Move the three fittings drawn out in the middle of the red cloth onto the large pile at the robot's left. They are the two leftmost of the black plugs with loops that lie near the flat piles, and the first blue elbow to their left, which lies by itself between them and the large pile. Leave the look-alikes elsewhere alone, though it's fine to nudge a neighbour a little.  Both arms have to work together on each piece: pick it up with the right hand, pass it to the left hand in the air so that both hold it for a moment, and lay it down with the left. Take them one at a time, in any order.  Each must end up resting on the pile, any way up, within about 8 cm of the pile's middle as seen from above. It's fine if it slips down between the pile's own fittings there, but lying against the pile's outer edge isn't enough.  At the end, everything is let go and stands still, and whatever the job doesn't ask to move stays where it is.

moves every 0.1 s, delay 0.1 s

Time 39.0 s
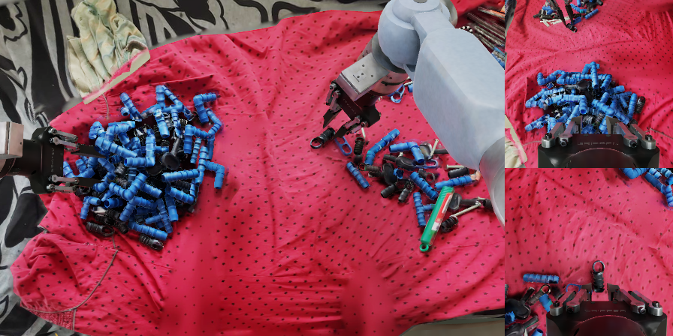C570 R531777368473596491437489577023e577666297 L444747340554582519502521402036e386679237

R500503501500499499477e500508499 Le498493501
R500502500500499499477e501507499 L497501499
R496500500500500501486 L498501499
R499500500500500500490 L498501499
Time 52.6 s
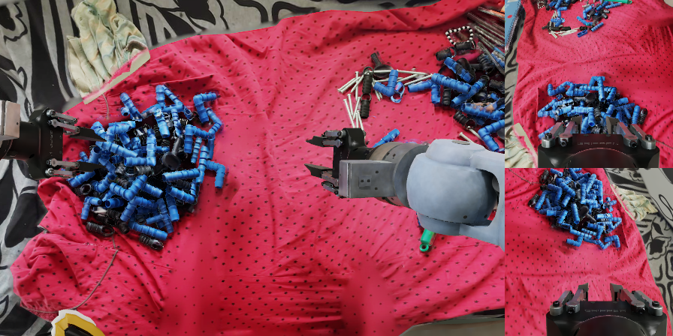C570 R519738345455579542501453588032e621630275 L446735342554581520504522403036e386677239

L501498499
L501499499
L501499499
L501499499
L501498499
L502498499
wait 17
done
